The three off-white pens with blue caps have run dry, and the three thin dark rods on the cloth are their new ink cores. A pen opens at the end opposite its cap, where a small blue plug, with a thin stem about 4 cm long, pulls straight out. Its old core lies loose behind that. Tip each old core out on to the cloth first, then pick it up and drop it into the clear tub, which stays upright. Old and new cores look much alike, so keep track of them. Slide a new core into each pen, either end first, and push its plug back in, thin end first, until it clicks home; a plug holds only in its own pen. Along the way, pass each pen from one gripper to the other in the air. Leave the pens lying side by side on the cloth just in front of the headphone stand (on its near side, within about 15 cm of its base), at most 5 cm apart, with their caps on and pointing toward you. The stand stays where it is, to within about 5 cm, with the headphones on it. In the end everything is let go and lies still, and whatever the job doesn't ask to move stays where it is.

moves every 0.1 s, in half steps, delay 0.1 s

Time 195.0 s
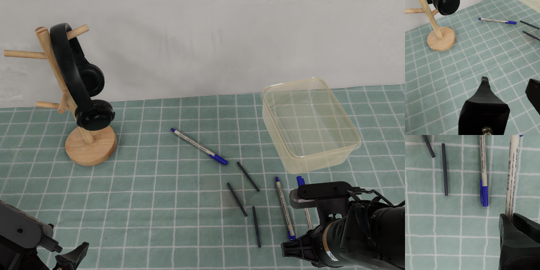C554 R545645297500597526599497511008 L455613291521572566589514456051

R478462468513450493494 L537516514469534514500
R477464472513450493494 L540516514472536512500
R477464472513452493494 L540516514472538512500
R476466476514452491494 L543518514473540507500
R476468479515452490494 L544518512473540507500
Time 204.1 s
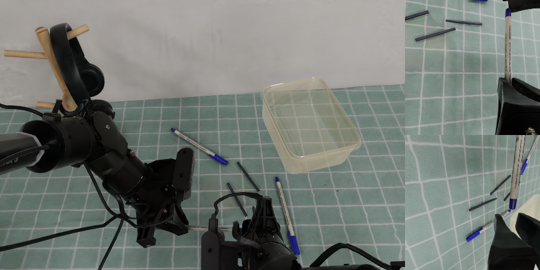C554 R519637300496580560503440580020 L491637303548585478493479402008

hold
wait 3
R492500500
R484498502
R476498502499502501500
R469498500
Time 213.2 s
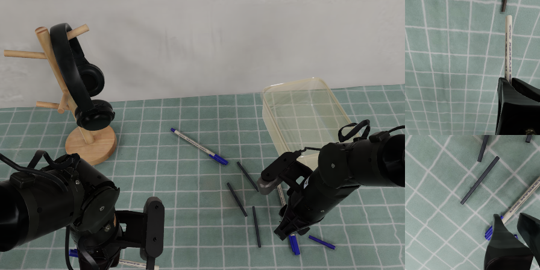C554 R536652312483598503574511567024 L460637290487599498501498400008

R456494519497520489500 L479488499
R459494519498520487500 L492490500
R455494523498522487500 L494490500
R468494516500516492500 L494490500
R473494513501512493500 L494490500
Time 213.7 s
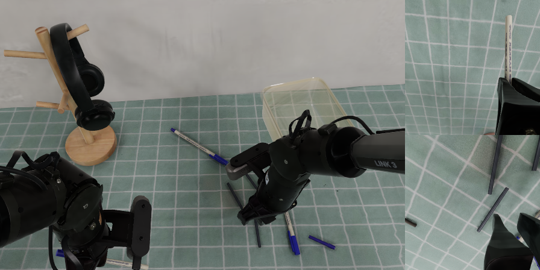C554 R525652316491600503584506554024 L457636290487599498502499400008

R476494513501512493500 L494492500
R478492514504512493500 L496496499
R479492513503510494500
R480494512503508494500
R482494510503508494500
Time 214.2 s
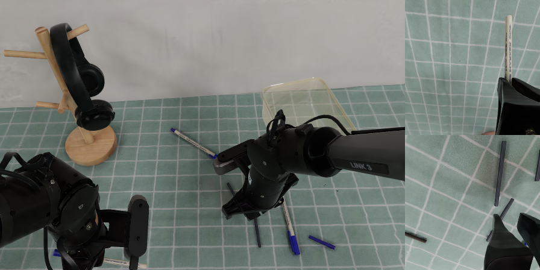C554 R521652318495600505588502547024 L456635290487599499502499400008

R482494510503508494500
R485492510503508494500
R489492509
R494492506
R497494503
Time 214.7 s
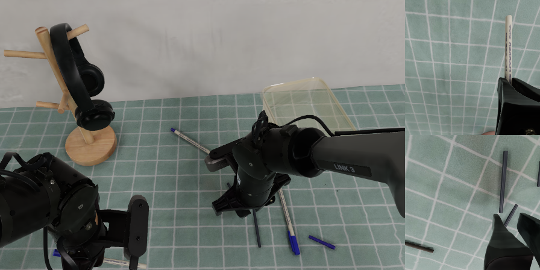C554 R518652319499600507591498542024 L456635290487599499502499400008

R497494503
R497494503
R499494504
R499494504
R497496503
hold
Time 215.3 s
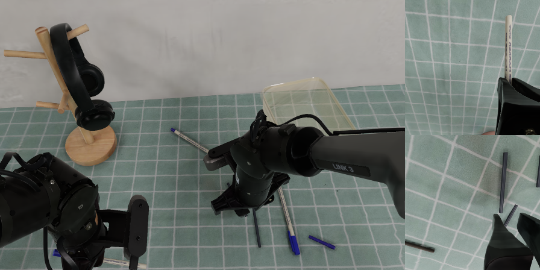C554 R518651319499600507591498542024 L456635290487599499502499400008

hold
hold
hold
R497512506501500501487
R496522510501500501487
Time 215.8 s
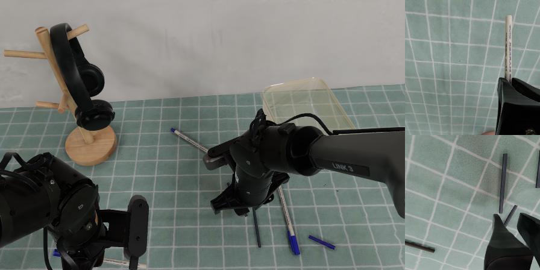C554 R518651320499600507591498542021 L456635290487599499502499400008

R493526513501500501493
R489524514
R489516514
R490514513
R493514510
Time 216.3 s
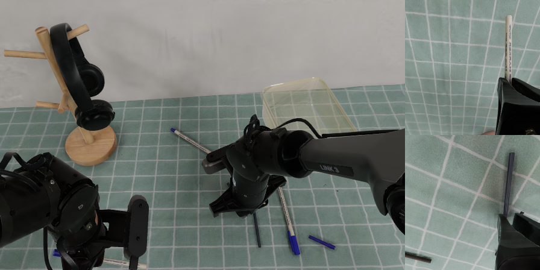C554 R517656320501600505591497542012 L456635290487599499502499400008

R493516510
R494516509
R494510509
R494504509
R494504509
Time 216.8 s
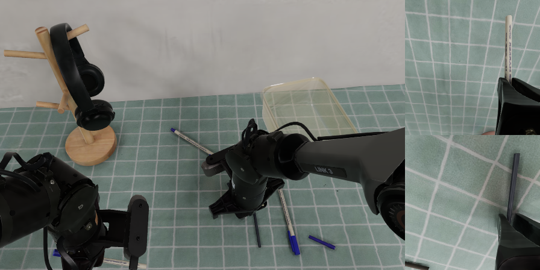C554 R517659321501600505591497542012 L456635290487599499502499400008

R496504507
R496504507
R497504506
R499504504501500501489
R501504501501500501489
R501504499
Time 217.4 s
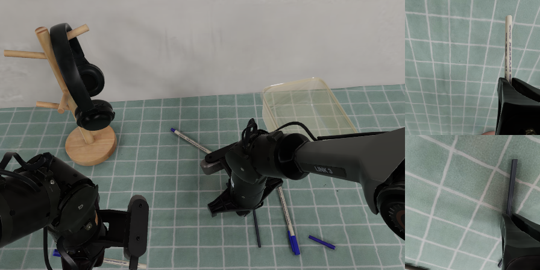C554 R516659322499600507591498542004 L456635290487599499502499400008

R501504499
R504502496
R504504496
R504504496
R504502496
R504502496
R504502496
R504502496
R504502496
